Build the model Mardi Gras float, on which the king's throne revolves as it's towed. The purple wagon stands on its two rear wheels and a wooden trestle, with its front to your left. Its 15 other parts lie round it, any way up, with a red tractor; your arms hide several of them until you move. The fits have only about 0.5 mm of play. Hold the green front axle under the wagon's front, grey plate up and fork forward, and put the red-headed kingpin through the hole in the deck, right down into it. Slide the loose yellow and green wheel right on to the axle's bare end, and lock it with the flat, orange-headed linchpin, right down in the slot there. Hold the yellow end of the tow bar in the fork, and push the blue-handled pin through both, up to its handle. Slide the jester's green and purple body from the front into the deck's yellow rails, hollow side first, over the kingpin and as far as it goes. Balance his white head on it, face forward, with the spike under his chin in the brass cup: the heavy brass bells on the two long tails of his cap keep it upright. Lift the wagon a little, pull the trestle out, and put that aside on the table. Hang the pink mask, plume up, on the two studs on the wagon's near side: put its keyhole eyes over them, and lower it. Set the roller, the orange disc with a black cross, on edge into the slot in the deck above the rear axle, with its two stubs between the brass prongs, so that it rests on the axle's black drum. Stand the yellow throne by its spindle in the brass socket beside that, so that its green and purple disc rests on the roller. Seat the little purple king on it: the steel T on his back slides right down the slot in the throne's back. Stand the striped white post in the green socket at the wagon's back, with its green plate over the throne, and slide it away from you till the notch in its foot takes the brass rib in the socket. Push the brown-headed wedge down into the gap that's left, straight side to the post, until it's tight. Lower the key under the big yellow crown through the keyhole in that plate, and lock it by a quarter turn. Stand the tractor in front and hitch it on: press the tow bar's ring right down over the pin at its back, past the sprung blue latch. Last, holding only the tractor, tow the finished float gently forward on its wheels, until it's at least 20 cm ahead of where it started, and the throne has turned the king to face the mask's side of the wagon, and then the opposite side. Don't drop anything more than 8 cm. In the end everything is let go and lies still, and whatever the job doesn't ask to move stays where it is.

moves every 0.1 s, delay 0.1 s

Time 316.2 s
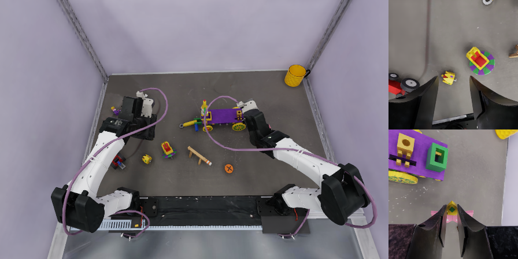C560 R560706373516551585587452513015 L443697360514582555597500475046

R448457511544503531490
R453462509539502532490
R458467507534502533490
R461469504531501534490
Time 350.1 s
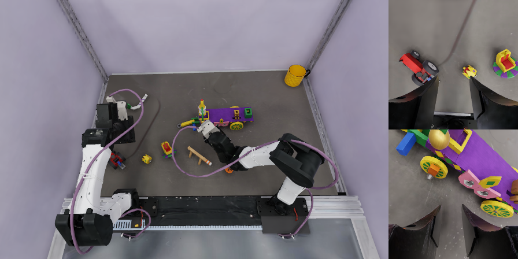C560 R516726370476548584576455547029 L423694355496579561600502505046

R492496466475474478500
R499495459474474479500
R503494454473475480500
R509491449471475481500
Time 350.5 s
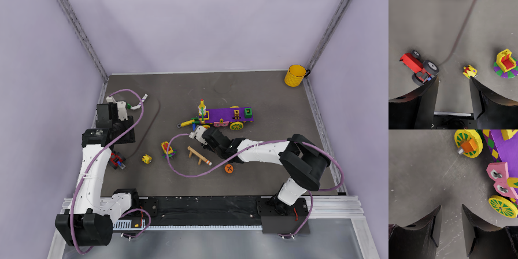C560 R517729360476575561549455574029 L423694355495579561600502505046

R514488446470476482500
R519484444469478485500
R521480443469480487500
R518479450473483491500
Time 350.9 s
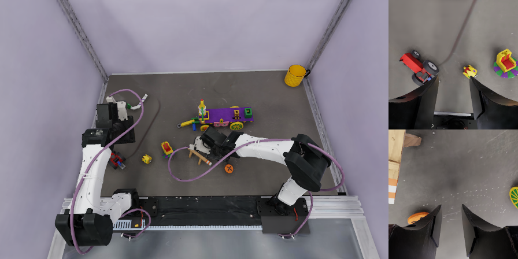C560 R525728345488595530522473594029 L423694355495579561600502505046

R513479457478486495500
R504483470485489500500
R496486480490492504500
R488492493496496507500
